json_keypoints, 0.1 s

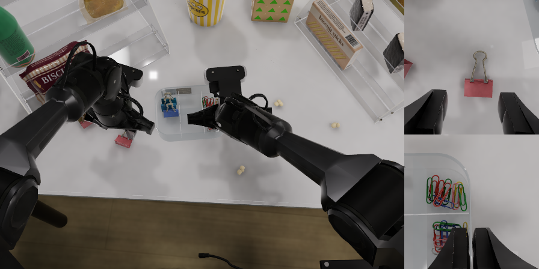R 363 -32 44, 42 4 -91, 11 -99 1, 2. L 322 185 58, 1 1 -100, -33 -94 -2, 41. Camera 7 6 850, 36 1 -93, 4 -100 0
{"right": {"points": [312.7, -36.9, 152.7, 361.6, -20.6, 43.8, 364.2, -42.8, 43.9]}, "left": {"points": [320.9, 183.7, 178.1, 311.6, 156.3, 57.6, 332.1, 214.2, 58.6]}}

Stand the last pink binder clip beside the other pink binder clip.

{"right": {"points": [312.5, -37.2, 152.3, 361.7, -21.9, 43.5, 364.0, -42.0, 43.6]}, "left": {"points": [314.8, 182.7, 169.7, 296.4, 156.0, 50.1, 316.6, 214.5, 49.9]}}
